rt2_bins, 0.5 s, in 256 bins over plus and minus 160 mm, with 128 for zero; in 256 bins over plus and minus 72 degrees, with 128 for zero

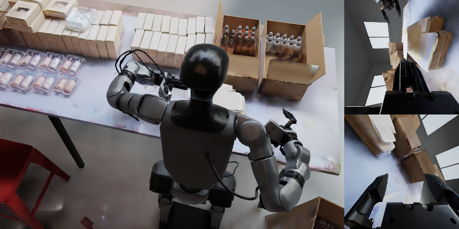R 174 -239 108, 87 35 -34, 47 -43 77, 80. L 245 80 100, 11 -98 -18, -5 18 -98, 2. Camera -481 -44 1034, 53 14 -84, 26 -97 0

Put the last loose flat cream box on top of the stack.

0 128 128 128 128 128 128 0 131 118 117 139 130 130 201
